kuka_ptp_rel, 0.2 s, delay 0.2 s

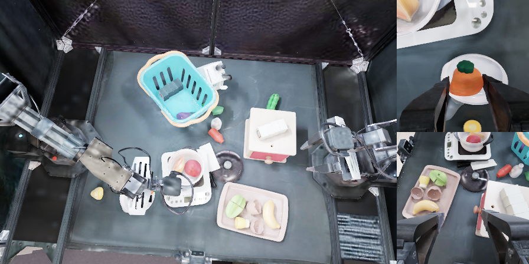R joints 10 -59 47 0 61 2, -37 -263 242, -11 64 -76, 99 16 0, 48. L joints -26 -3 28 6 59 -32, -130 167 104, 4 -13 -99, -100 -4 -3, 36. Camera -234 21 923, 34 1 -94, 7 -100 2

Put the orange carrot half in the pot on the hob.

R: GRIP(49.1)
L: PTP_REL {A1 0.26, A2 0.61, A3 -1.91, A4 1.61, A5 1.52, A6 -7.94}
L: GRIP(0.5)
